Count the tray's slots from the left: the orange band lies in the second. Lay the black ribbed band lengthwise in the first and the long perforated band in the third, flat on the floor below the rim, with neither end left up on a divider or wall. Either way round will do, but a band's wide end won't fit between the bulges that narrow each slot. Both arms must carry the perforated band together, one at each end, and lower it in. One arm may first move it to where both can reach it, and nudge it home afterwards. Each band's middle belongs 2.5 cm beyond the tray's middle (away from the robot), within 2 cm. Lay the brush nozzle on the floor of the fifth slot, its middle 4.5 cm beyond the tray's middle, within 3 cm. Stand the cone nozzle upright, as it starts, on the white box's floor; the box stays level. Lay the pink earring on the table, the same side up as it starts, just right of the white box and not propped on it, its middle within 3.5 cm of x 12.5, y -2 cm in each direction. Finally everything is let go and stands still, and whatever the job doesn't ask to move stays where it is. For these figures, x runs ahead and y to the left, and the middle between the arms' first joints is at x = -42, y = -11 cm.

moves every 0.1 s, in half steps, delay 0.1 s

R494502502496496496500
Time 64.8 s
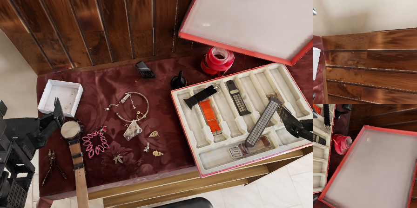C565 R576628320454528584588502547108e597651203 L435627316492527596600500508108e448658201

R486504503493492490500
R470504506487482479490
R459506510483476473490e603466592
R449506515478468463482e614444637
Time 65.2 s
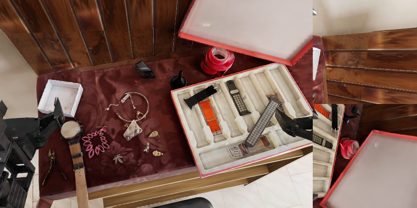C565 R572630320450540577584498555103e606648213 L435627316492527596600500508108e448658201

R447512517472464456487
R441504521475462454481
R443506521475462454487
R445512519467458450481e562294676
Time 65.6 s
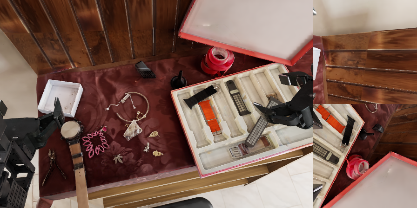C565 R560633322448566555566489575082e626631242 L435627316492527596600500508108e448658201

R449512521465458444487e512292677
R453514523465460442482e467298666
R450514525463458438487e427298660
R456516528464450432484e406302645
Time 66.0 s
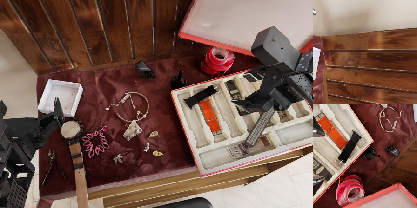C565 R548636324455584530543491590061e629605268 L435627316492527596600500508108e448658201

R462516534468444428490e387300630
R472512536478432433491e396306598
R486508539486424437495e408324569
R504506538497416448500e438358537
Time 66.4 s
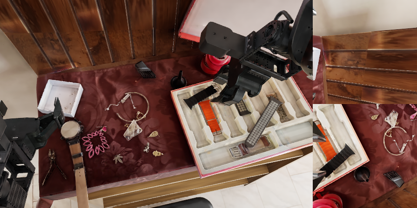C565 R536639325467594506514499599046e618587284 L435627316492527596600500508108e448658201

R514506533504412460500e463402514
R519506523505426474500e486448503
R505506512503448490500
R494504506500468500500
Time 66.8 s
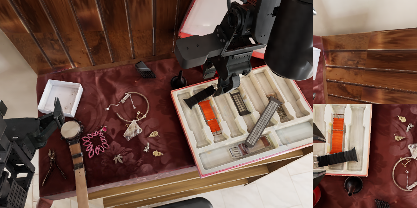C565 R535640330487599495461500592045e611571288 L435627316492527596600500508108e448658201

R496504504500480500500
R498502502500490500500
hold
hold
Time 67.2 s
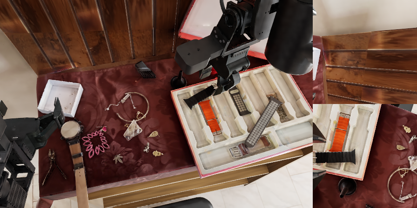C565 R534640330487599493449499586045e611571288 L435627316492527596600500508108e448658201

hold
R498510498
R494518496
R488534493500498496495
R484546491500496496495
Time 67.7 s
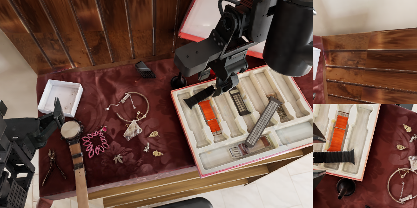C565 R533643330488599494449499586044e610572289 L435627316492527596600500508108e448658201

R484548491498496498494
R488544493
R494530496
R498518498
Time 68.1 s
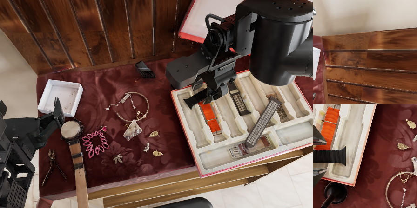C565 R530651329489599493447500585038e607575291 L435627316492527596600500508108e448658201

R500508500
R500504500
R500504502502500498471
R500506502502500498471
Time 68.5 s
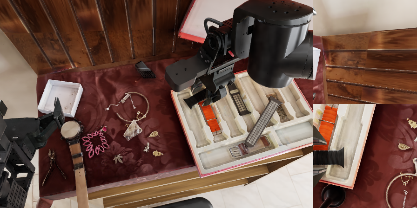C565 R530652329489599493447500585033e607576291 L435627316492527596600500508108e448658201

R500506496500500500481
R502506496498500500486
R502498496498500500486
R502492496498500500486
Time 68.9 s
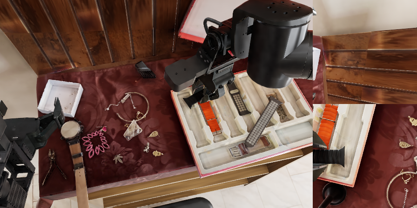C565 R530652329489599494447500585023e607575291 L435627316492527596600500508108e448658201

R500482494500506498490
R498474498500512500490
R492470496502524500490e498502502
R492474494502536500490
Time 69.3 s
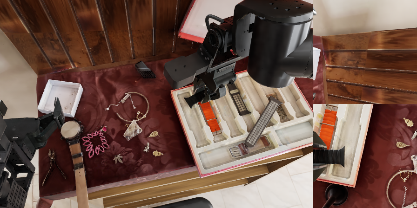C565 R531649328490599494454501589023e606575291 L435627316492527596600500508108e448658201

R487486485500546502490
R487492485502554502490
R487496481502558500490
R485496481500558500490
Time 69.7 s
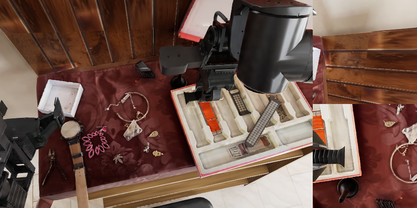C565 R530647326489599499490500600023e603577293 L435627316492527596600500508108e448658201

R483496479498556502490
R489490485500564502490
R491486483500574500490e482442501
R491484479500586500490e494428494
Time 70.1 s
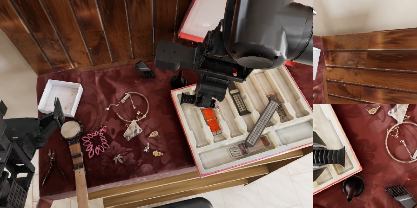C565 R528649323488599502519501598023e598578295 L435627316492527596600500508108e448658201

R491478481500600498490e507426488
R499476488500612496490e519434483
R508478492498620492490e529448480
R520484493497622488490e535464478
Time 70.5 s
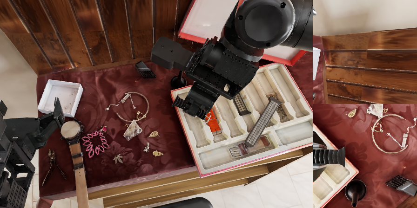C565 R522648318484598507551503586023e599572294 L435627316492527596600500508108e448658201

R527496487495606486490e535482482
R525506481495580490490
R507510482498542498490
R499508488500524500490
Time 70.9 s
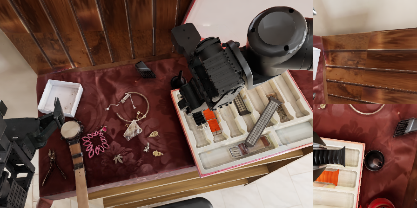C565 R524647317495599511592500538023e604569291 L435627316492527596600500508108e448658201

R500510494498514500490
R502510496
R500504498
R500500500
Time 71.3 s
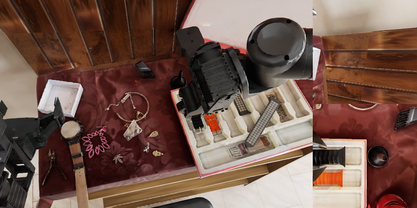C565 R524649316496599511595500530023e605570291 L435627316492527596600500508108e448658201

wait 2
R500502500
R498506500
R498512498
R498516498
R498514498
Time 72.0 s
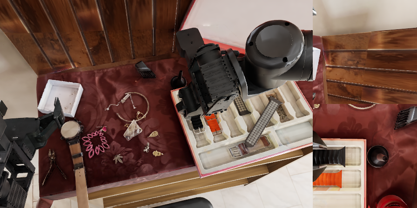C565 R524650316496599511595500530023e605570291 L435627316492527596600500508108e448658201

R498510498
R498504500500500500514
R500502500500500500514
R500502500500500498511
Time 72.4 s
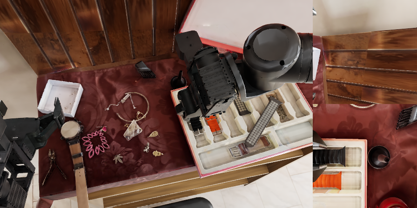C565 R524652315496599511595500530029e604571291 L435627316492527596600500508108e448658201

hold
Re502510500
Re504510500
hold
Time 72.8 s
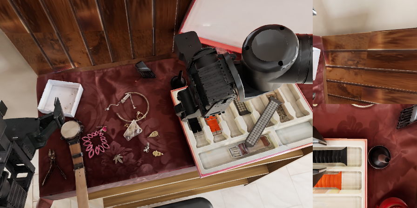C565 R524652315497599511595500530036e604572292 L435627316492527596600500508108e448658201

hold
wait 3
R500492500
R500484500
R508474500502506502500
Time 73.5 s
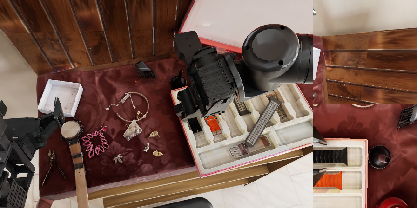C565 R524651315497599511595499530036e605572291 L435627316492527596600500508108e448658201

R516468501502512502500
R534468496502522500500
R548470495502530500500
R569480492502540500500
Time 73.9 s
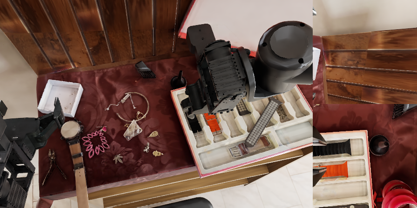C565 R529646315498599512598499518036e610571288 L435627316492527596600500508108e448658201

R581488491502550500500
R587494485500552500500
R587496485500552502500
R585496487500552502505e564530439
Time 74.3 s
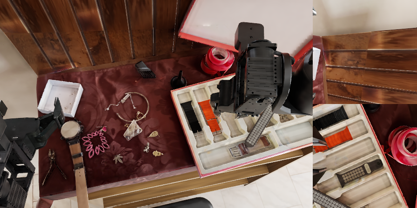C565 R546643313503599513598499483036e624572278 L435627316492527596600500508108e448658201

R585496487500552500505
R573496488502544500505
R563496490502536500500
R543498490500526500500
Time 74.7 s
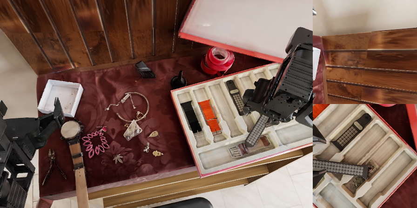C565 R562643311507599512587500450041e634577267 L435627316492527596600500508108e448658201

R528498494500518500500
R512498497500508500500
R504500498
hold
